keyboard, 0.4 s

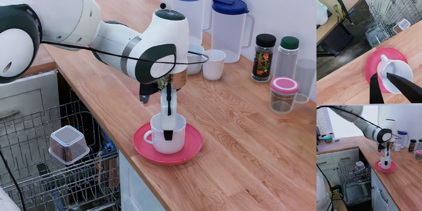R 27 713 946, 0 100 7, 2 -7 100, 32. Camera 798, 0 55 83, 100 0 0

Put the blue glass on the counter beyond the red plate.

> a51 r31 w26 i1 q3 l5
